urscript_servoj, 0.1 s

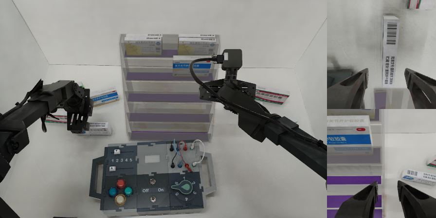R joints 25 2 27 -44 27 59, 447 -153 246, 69 0 -72, 1 -100 1, 27. L joints -2 16 21 -1 51 -91, 382 281 116, 1 0 -100, 100 -1 1, 50. Camera 14 7 862, 49 2 -87, 3 -100 0
servoj([0.4282, 0.0311, 0.4643, -0.7752, 0.4713, 1.0233]) # right
rq_move(154) # right
servoj([-0.0356, 0.2780, 0.3739, -0.0116, 0.8921, -1.5967]) # left
rq_move(66) # left

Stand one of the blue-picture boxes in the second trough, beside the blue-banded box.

servoj([0.4324, 0.0378, 0.4620, -0.7733, 0.4720, 1.0178]) # right
rq_move(156) # right
servoj([-0.0247, 0.2852, 0.3676, -0.0126, 0.8866, -1.6030]) # left
rq_move(62) # left
